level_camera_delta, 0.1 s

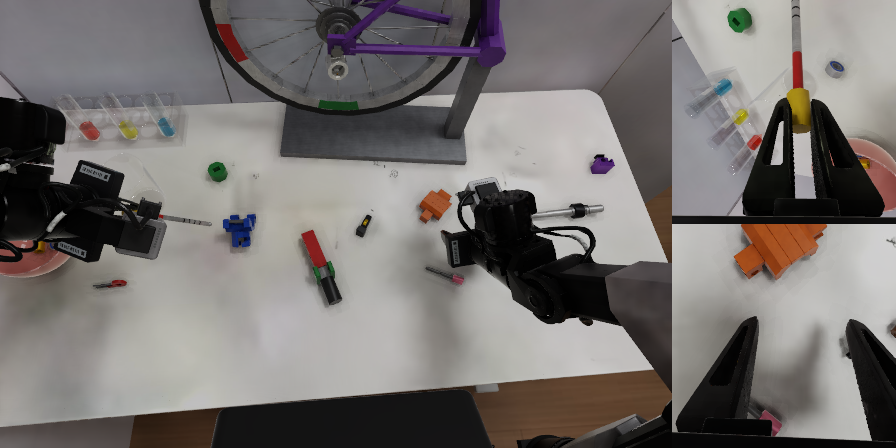R 213 645 284, -13 76 64, 98 -2 22, 54. L -271 495 245, 16 89 42, -32 45 -83, 14. Camera 696, 0 91 42, 100 0 0

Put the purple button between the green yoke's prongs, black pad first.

R573500530505509501505 L515530476488491464486
